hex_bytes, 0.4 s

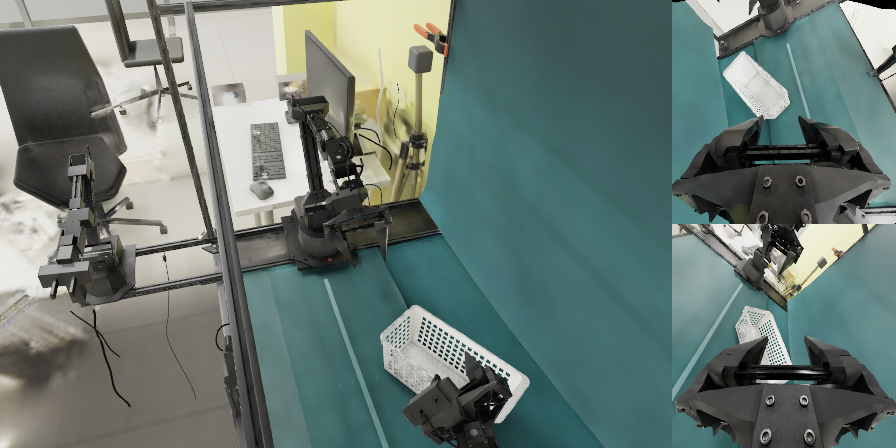R 205 733 490, -2 23 97, 69 -70 18, 63. L 73 748 780, 26 72 -65, -95 29 -6, 63. Camera 1009, 0 64 77, 100 0 0

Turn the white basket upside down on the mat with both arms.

69C82384D8A46243564DD8007BD92075741EAFE4DC
